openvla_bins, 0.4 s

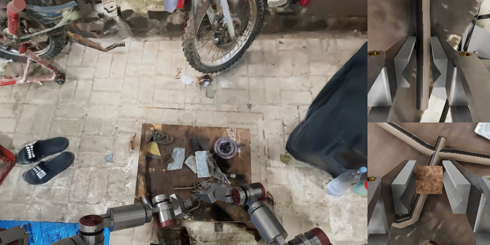R 60 313 1425, -38 15 91, 79 -46 41, 27. L 16 396 1400, 27 36 89, 37 81 -45, 15. Camera 1450, 0 -44 -90

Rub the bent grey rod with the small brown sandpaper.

131 138 126 128 128 128 70 128 128 128 128 128 128 0
